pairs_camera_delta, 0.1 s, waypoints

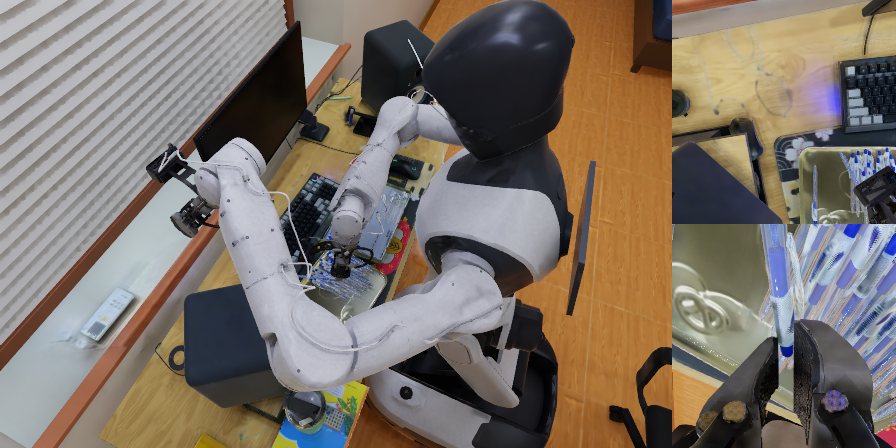R 9 161 1172, -11 75 65, 12 -64 76, 7. L -291 -34 860, -48 20 85, 55 -70 47, 120. Camera 1132, -1 -56 -83

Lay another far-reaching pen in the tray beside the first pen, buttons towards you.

R: position x=+5 y=+70 z=-30 rotation rx=-8.4 ry=+12.3 rz=+14.5 grip=-7
